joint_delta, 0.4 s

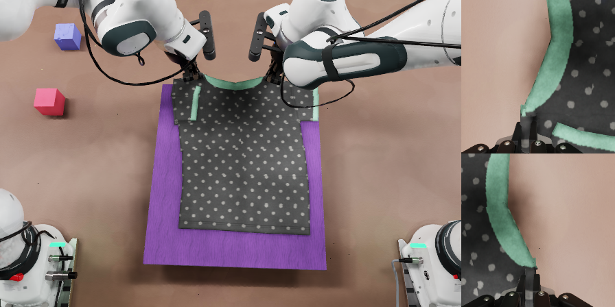R joints 20 21 21 -119 1 149 -39, 463 -93 123, 4 22 -97, 98 -21 0, 12. L joints 20 39 -62 -118 40 141 19, 470 113 124, 2 -22 -98, -99 -11 0, 12. Camera -96 7 1032, 34 1 -94, 0 -100 -1

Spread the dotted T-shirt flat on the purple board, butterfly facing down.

R498496501495502500498518 L500500500500500500500488
